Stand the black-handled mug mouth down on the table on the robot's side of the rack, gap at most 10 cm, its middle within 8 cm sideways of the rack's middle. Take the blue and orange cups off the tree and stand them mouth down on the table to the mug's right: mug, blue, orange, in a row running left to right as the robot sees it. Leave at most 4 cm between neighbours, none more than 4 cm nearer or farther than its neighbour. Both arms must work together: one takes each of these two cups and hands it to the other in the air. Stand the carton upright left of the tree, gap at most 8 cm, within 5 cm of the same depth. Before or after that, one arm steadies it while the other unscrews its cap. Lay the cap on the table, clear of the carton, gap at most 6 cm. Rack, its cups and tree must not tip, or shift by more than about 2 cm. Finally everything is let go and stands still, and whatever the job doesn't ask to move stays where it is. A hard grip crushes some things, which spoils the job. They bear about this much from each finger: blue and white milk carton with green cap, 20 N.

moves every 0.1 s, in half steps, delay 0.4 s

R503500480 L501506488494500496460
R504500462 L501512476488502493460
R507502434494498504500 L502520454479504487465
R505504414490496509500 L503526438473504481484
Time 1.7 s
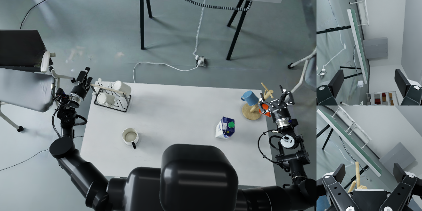C564 R637725382487500599570429509087e634706258 L409736412526507596516401503088e408707294

R466516418473488521500 L508530425469502478494
R420528430458480536500 L512532421465500476500
R385530450460478534500 L524532421465498474500
R376534464464482530500 L528528420464494472500
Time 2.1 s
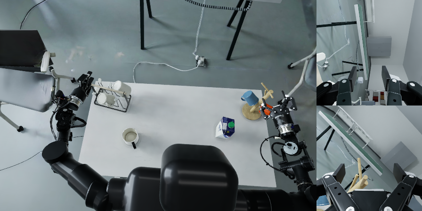C564 R638725370486502599573432511087e636698252 L410739404529517594506401516043e402703287

R370532473467484528500 L540528420464490470500
R371530477469486526500 L544526420466488470500
R369528479473486527500 L554526419466484468500
R367526479475486527500 L554528421466480468500
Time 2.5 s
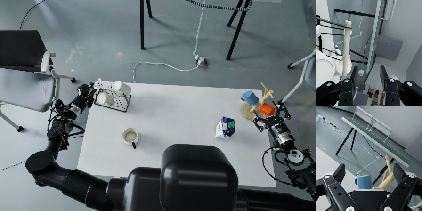C564 R618731359471523593584459536087e638684247 L415745389532534588485410540042e396695277

R369526479473486527500 L560528421466476468500
R369524479473486527500 L558528423466472470500
R367524479475486527500 L560532425466472472500
R367524477475488527500 L560532427467472474500
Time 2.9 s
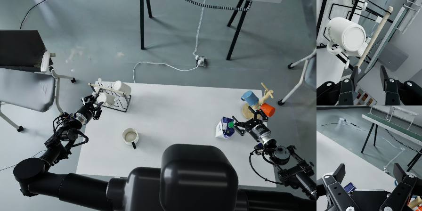C564 R596737355459534585585481549087e638685248 L424750375532545584462425555042e393687270

R368522475473488527500 L556536429465470478500
R368522471474486529500 L552538431465470480500
R368522471474484529500 L549538441465472480500
R368524471472484530500 L541540448465474482500
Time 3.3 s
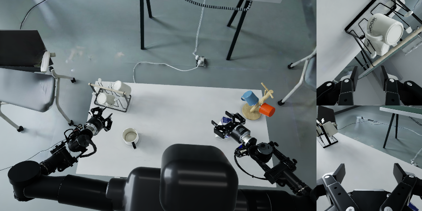C564 R567744350444541572581510558087e636701253 L437757359525560576433454558042e393683267

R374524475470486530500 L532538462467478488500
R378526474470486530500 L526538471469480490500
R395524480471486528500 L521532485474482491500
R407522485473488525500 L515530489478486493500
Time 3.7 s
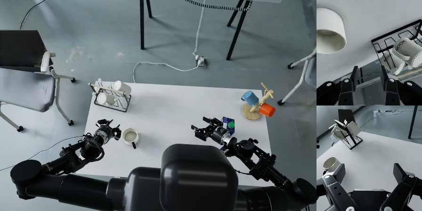C564 R540749344429541557570538560087e629716262 L444766345518576562416479550042e393687269

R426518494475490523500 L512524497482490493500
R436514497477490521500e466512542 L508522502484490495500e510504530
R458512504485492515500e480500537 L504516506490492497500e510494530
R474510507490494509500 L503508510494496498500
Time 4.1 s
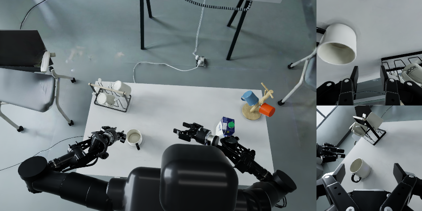C564 R519754340417536542555563555087e619727270 L448773340515587547409494541042e394693274

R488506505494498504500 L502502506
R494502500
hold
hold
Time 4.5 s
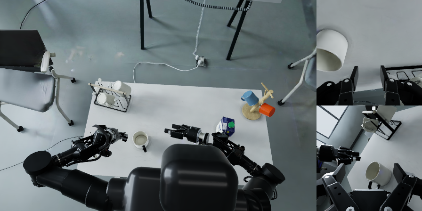C564 R509756340410530533543575550087e613730276 L449777340515590540407500536042e396695278

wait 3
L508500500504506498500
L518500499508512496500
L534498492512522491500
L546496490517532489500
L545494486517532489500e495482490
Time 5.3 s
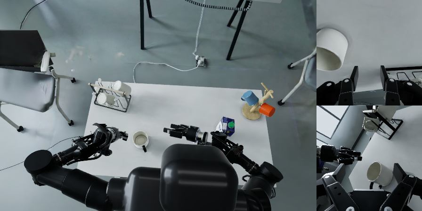C564 R509756340410530532543576549087e612730277 L450777341517590540407500538042e396695278

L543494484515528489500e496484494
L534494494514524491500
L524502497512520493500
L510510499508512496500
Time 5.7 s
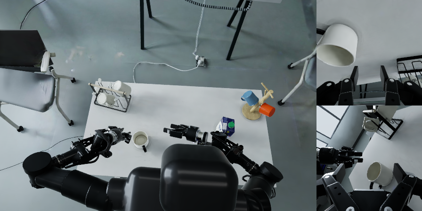C564 R509756340410530532543576549087e612730277 L459776339532583545417501556042e395694277

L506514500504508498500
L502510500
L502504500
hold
